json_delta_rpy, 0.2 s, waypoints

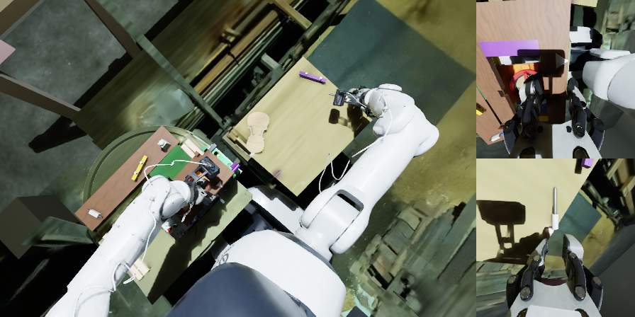R 113 -796 83, 30 -25 -92, 52 -77 38, 28. L 283 -61 257, -29 -30 -91, -95 -1 31, 45. Camera 231 -151 1132, 7 -8 -99, -73 -68 0

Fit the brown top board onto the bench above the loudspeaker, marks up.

{"right": {"position": {"x": -0.3, "y": 0.1, "z": -0.2}, "rotation": {"roll": 0.1, "pitch": 0.0, "yaw": 0.0}}, "left": {"position": {"x": -5.0, "y": 2.8, "z": -15.6}, "rotation": {"roll": 0.5, "pitch": -6.2, "yaw": -0.1}, "grip": 0.00}}
